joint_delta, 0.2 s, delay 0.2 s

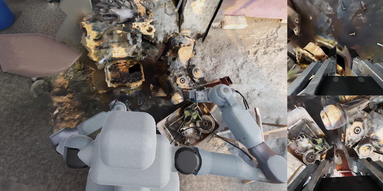R joints -143 3 111 124 8 -22 -66, 390 -329 471, 35 16 -92, 93 9 36, 22. L joints 50 -56 22 -111 75 8 73, 392 94 189, 41 -7 -91, -60 73 -33, 19. Camera -49 -39 1575, 35 1 -94, 6 -100 1

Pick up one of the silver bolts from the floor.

R538338524318536506383499 L370485614561475207533499
